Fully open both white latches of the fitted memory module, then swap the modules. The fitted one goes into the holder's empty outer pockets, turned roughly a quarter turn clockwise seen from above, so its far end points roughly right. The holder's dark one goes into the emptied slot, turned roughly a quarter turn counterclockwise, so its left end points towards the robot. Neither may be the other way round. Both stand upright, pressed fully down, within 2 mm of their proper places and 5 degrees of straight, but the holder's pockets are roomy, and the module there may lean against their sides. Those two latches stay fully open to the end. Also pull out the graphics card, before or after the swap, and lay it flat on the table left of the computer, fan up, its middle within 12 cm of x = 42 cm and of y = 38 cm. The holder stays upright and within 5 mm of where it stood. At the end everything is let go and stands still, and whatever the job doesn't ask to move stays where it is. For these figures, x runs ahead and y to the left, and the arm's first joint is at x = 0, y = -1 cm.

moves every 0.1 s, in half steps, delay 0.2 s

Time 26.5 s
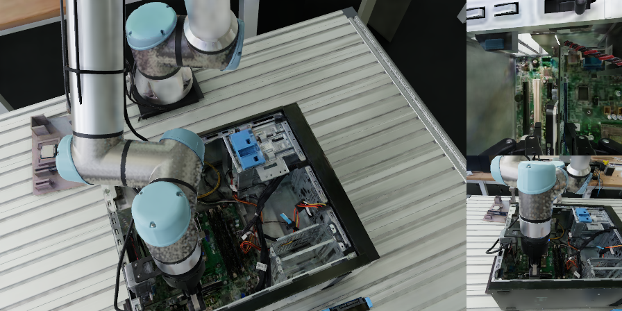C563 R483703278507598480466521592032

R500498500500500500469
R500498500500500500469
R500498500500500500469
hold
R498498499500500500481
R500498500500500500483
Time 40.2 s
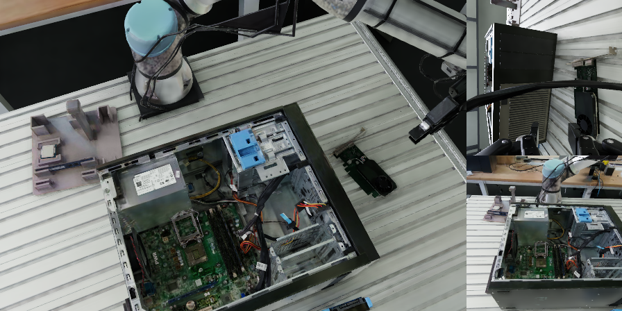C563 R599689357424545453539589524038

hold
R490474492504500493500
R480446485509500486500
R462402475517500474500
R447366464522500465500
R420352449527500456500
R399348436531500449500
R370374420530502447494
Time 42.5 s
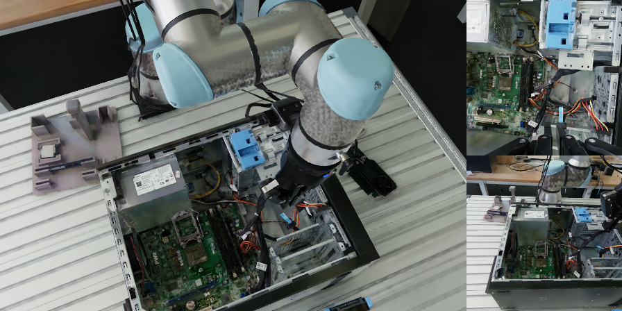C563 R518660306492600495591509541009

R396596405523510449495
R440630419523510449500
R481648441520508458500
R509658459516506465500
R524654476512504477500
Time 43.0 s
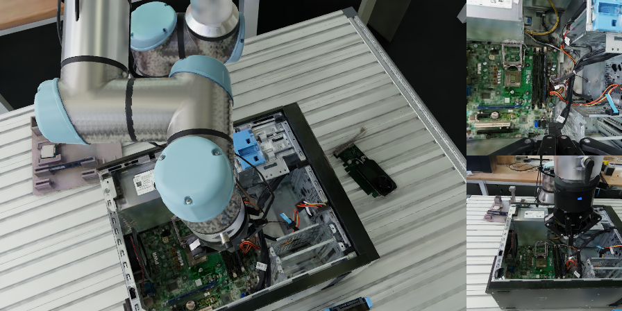C563 R501672291519598506591480536000

R533650490507502485500
R534638498505502491500
R534626505
R533612509
R530600510
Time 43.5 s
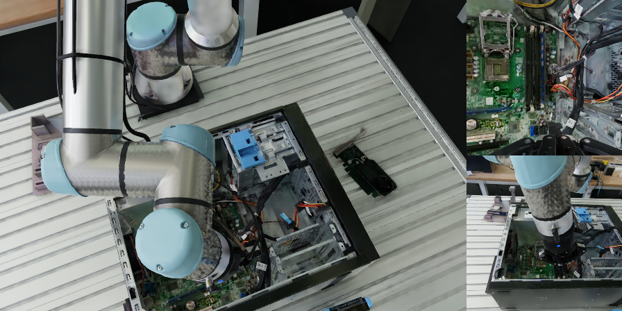C563 R505693288529595510589470533000

R520572509
R513548506
R507530504
R503516503
R501510503
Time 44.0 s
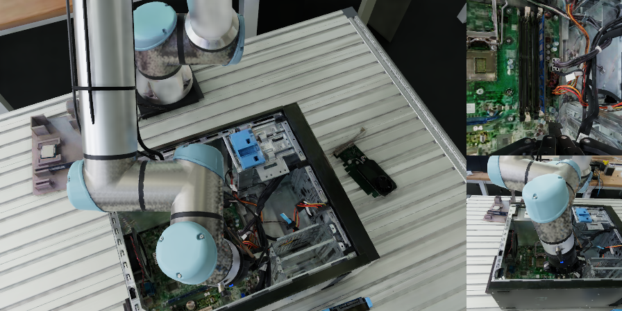C563 R509704289529595511589469533000

R501506503
hold
hold
hold
hold
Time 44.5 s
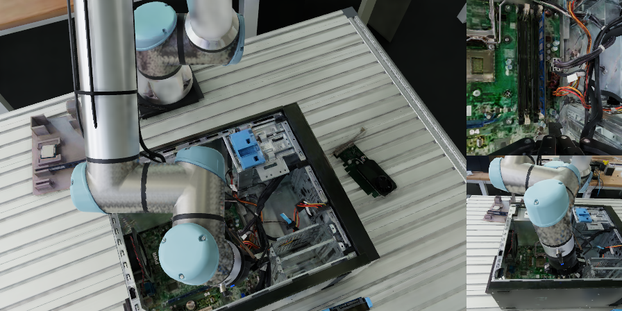C563 R509706290529595511589469533000

hold
R497506501
R496514505
R496524505
R496532505
R497532503
R497530503
R497526501
R497520501
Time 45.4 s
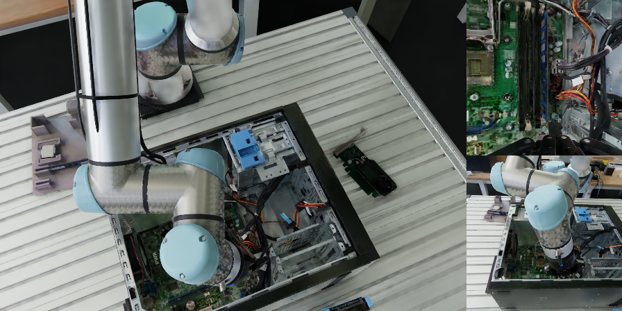C563 R509710290529595511589469533000

R498516499
R498512499
R498508499
R497508501
R497508501
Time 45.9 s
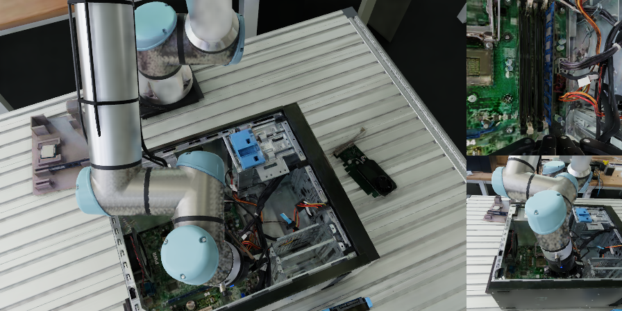C563 R509711290529595510589469533000

R497508501
R497508501
R497508501
R498508499
R498508499
R498508499
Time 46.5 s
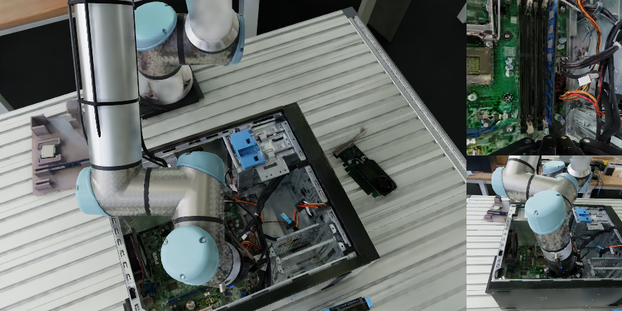C563 R509711290529595510589469533000

R498508499
R500508500
R500508500
R500506500
R499506502
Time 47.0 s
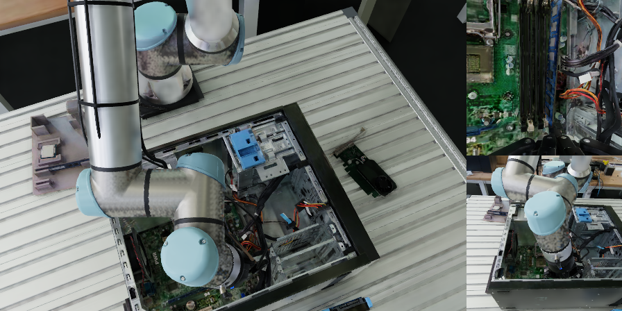C563 R509712289530595510589469533000

R499506502
R499506502
R500506500
R500506500
R500506500
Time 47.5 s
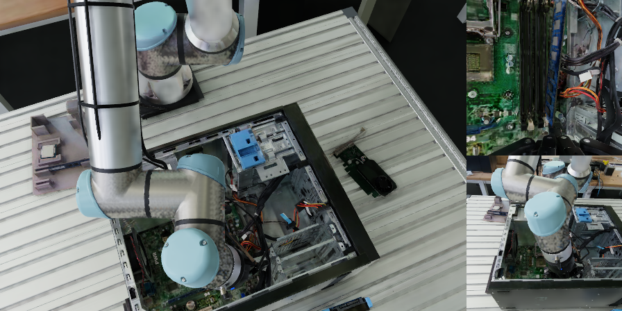C563 R509712289530595510589469533000

R500506500
R500504500
R500504500
R501504498500500500500
R501502496498500499500
R502502494
R502502492494500498500
R502500492494500498500
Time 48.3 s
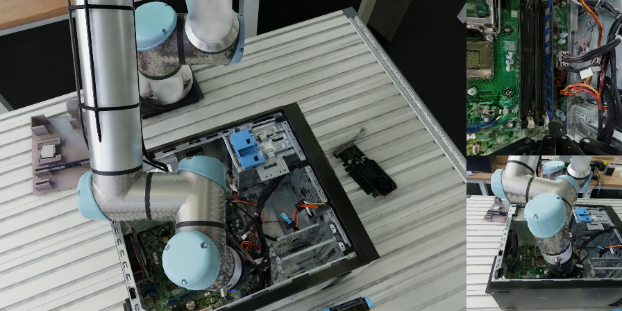C563 R510712288530595510589469533000

R503498490492500498500
R501486492494500498500
R500474494494500498500
R500462494
R499456496
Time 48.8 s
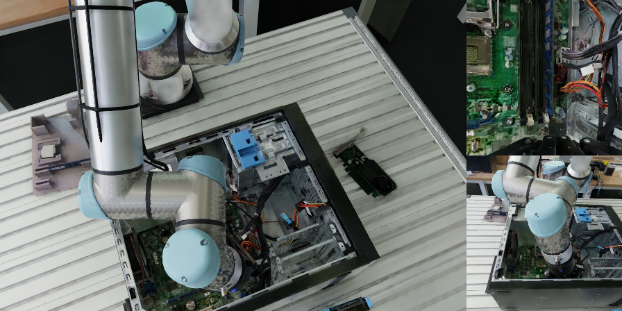C563 R510712287530595508589469534000

R499456497
R499464497
R499474497
R499484497
R499490497
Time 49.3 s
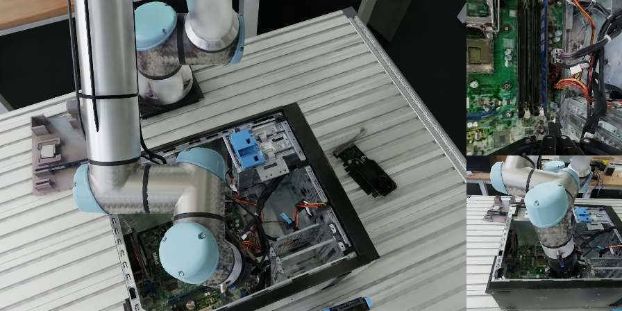C563 R510706287531595507589469534000

R499494497
R499496497
R499496497
hold
hold
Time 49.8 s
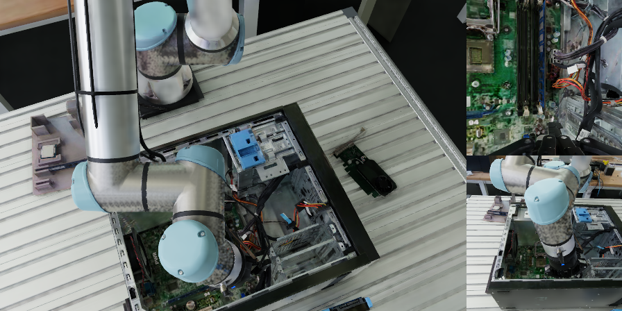C563 R510705287531595507589469534000

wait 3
R488486517500500506500
R476472534500500513500
R455474567500500521500
R441480598500500525500
R442492614496500539514
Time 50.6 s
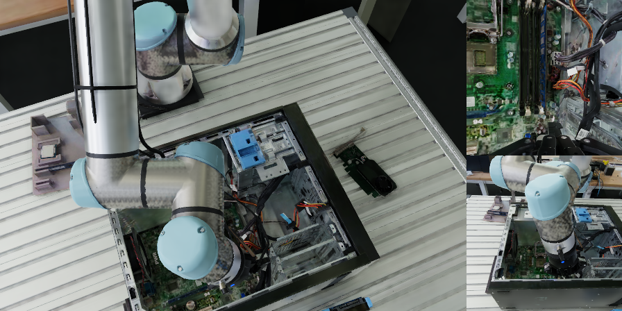C563 R508703289528596506590472534000

R448502620491500548512
R465520600489500547517
R477534577487500540517
R488530551491500529506
R495524530494500517505
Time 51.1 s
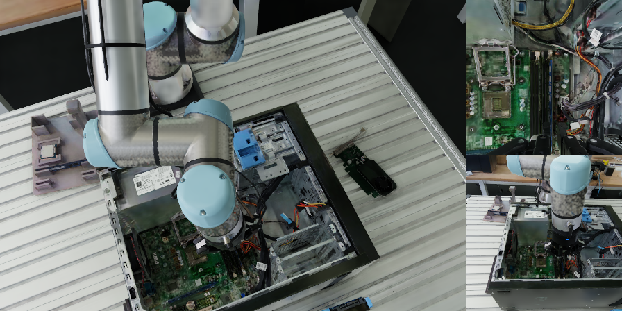C563 R501703305507600503593492535013

R497514516497500510500
R499508508
R501504504
R501504503
hold
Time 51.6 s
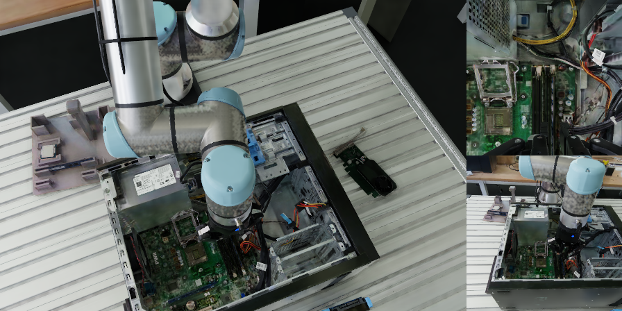C563 R500705308500600500594500535017

hold
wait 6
R498512499
R498524499
R498536499
R498544499
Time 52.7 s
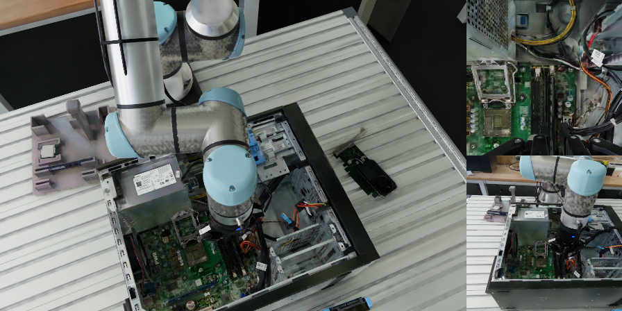C563 R500707309500600500594500535017

R500536500
R500526500
R500516500
R500508500
hold
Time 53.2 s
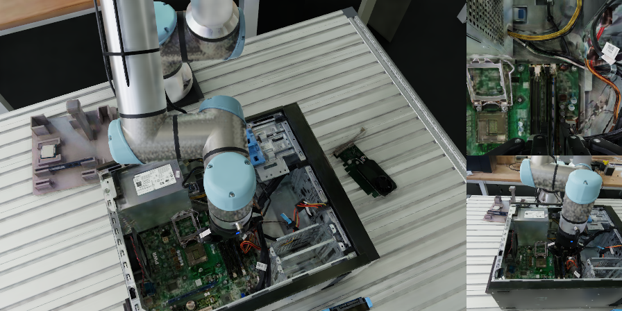C563 R500712308500600500594500535017

hold
hold
hold
hold
R500498500500500500483
R500498500500500500483
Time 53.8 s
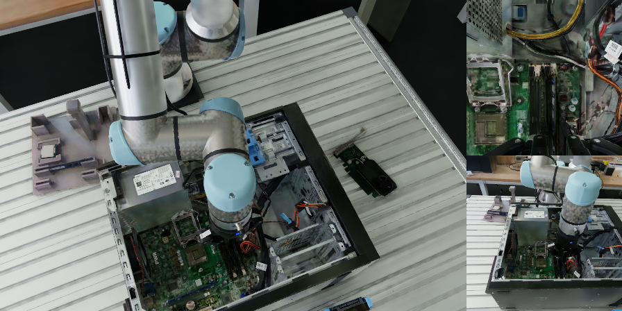C563 R500712308500600500594500535017

R500498500500500500483
hold
R500498500500500500495
hold
hold
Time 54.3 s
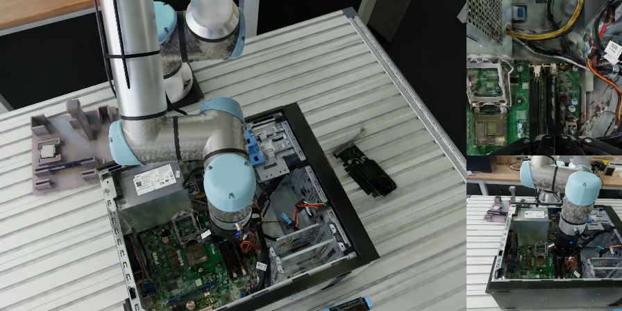C563 R500712309500600500594500535002

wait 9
R500490500
R500478500
R500452500
R500430500
R500390500500506500498
R500358500500510500498
R499324502500526500498
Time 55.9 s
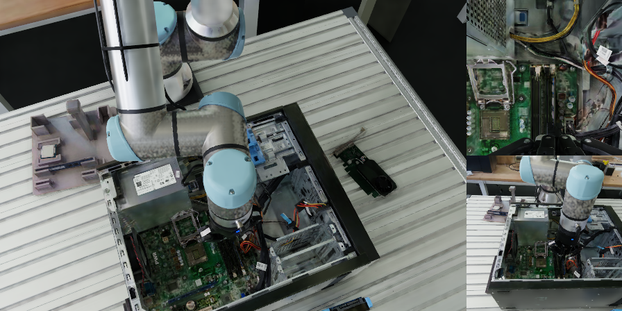C563 R500706308500600500594500535002

R499300502500542500498
R479292512500558500498
R457290522500572500498
R410332544500578500498
R370374563500582500498
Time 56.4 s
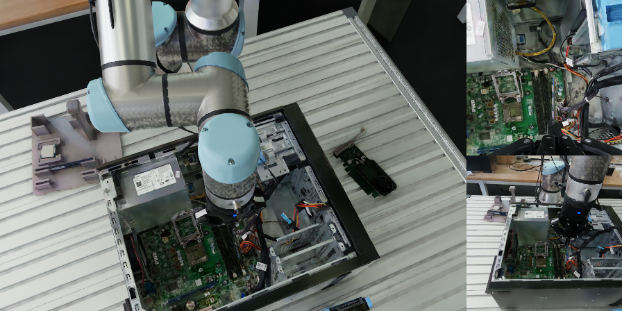C563 R499679308500600500599500517002

R335422579500580500498
R315456589500576500498
R303480596500574500498
R298494598500572500498
R298500598500572500498
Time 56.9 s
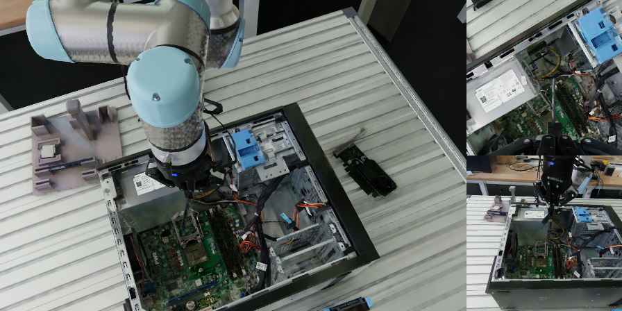C563 R477663318500600500597500476002

R297502600500570500498
R297502600500570500498
R295502599501570498498
R295502599501570498498
R295502599501570498498
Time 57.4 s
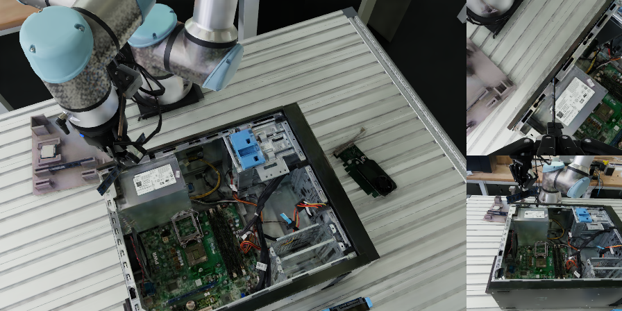C563 R445662332499600500581500442002

R296506598500570500498
R294510595500572500498
R304532571500570500498
R312556548500570500498
R338574521501562498498
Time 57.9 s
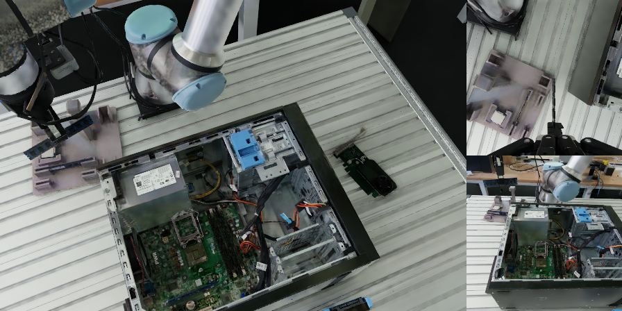C563 R414663346500600500555500416002

R361586501501556498498
R403568494501540498498
R439550493500526500498
R468530496500514500498
R485516499500508500498
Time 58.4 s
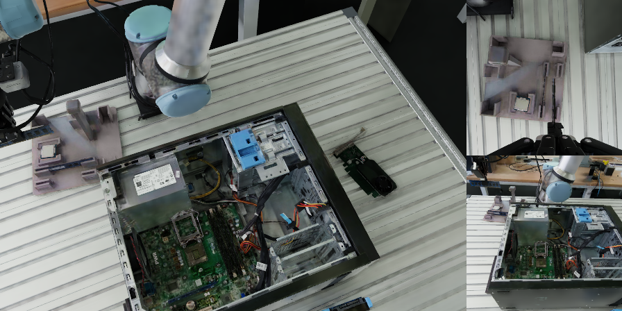C563 R393673348500600500529500404002

R494508500
R497506501
hold
hold
hold
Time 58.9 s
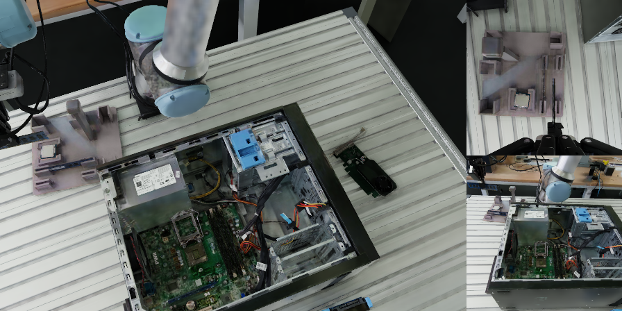C563 R391675348500600500526500403002

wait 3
R513522498
R527548496
R545584491500502500498
R559614488
R565630488500504500498
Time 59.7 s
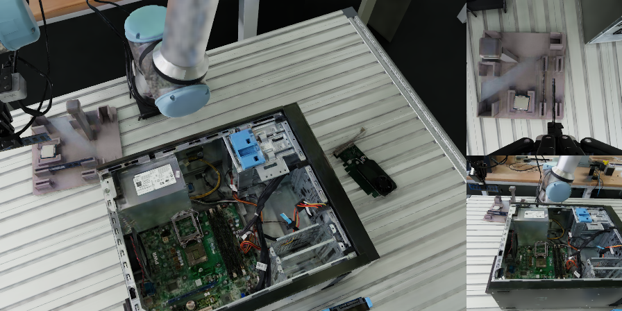C563 R393679348500600500526500403002

R567636488
R556622491500504500498
R544608493
R529594495
R518584497
